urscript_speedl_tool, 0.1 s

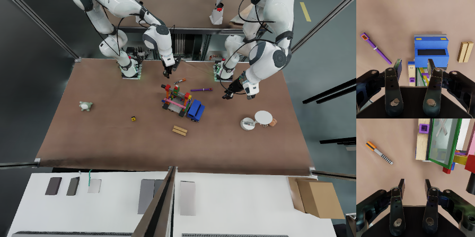R -74 774 637, 3 100 -3, -37 -2 -93, 40. L 327 688 403, -22 97 8, -43 -2 -90, 44. Camera 1053, 0 95 31, 100 0 0

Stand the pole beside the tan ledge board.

speedl(in_tool([0.111, -0.050, 0.087, -0.02, -0.02, -0.19]), a=5) # right
rq_move(134) # right
speedl(in_tool([0.027, -0.008, -0.006, -0.01, 0.08, 0.00]), a=5) # left
rq_move(124) # left
